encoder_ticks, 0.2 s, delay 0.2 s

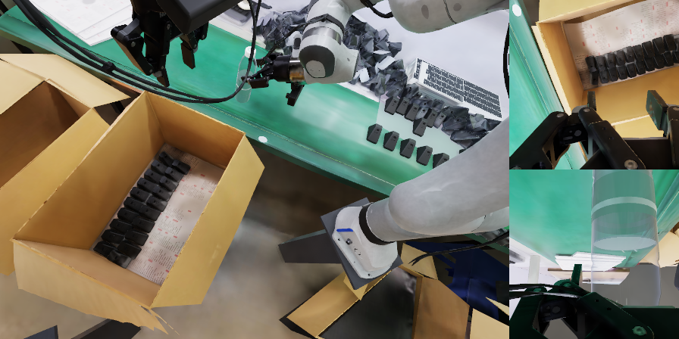R joints -18 19 29 -130 126 154 -154, 602 -297 143, 62 57 -54, -68 74 0, 87. L joints -10 20 -55 -81 16 93 -93, 368 -37 424, 0 0 -100, -50 87 0, 52. Camera 75 -1 715, 29 -29 -91, -36 -91 18
1849,2268,2381,573,3481,3804,292,87,1932,2274,1424,1125,2230,3107,990,52

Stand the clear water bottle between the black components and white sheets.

1907,2276,2316,573,3525,3756,256,88,1932,2274,1424,1125,2230,3107,990,52
